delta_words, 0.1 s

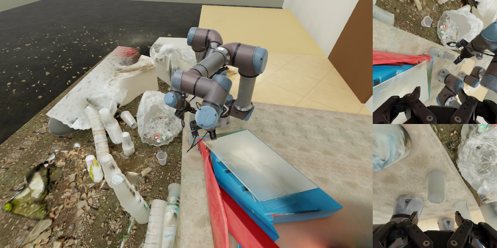R 50 856 1024, 47 71 52, -74 0 67, 87. L 120 649 667, 18 74 64, -24 -60 76, 88. Camera 1171, 0 69 72, 100 0 0

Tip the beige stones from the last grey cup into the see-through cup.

R up 25 away 1 open 1 L right 0
